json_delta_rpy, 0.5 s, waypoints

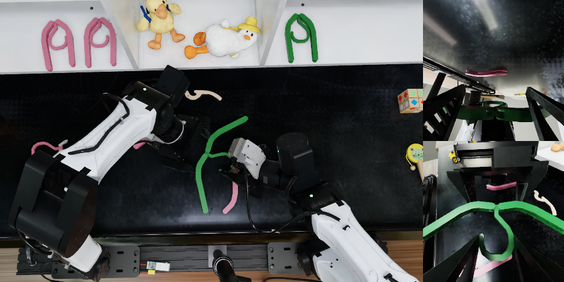R 210 -62 99, 32 76 -56, 90 -43 -7, 46. L 241 5 78, -28 -52 -81, 91 -42 -5, 86. Camera 67 -9 891, 24 -2 -97, -2 -100 1

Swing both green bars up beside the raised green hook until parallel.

{"right": {"position": {"x": -0.1, "y": 0.0, "z": -0.2}, "grip": 0.01}, "left": {"position": {"x": -19.8, "y": -24.1, "z": 3.4}, "rotation": {"roll": -1.5, "pitch": 1.0, "yaw": -0.4}}}
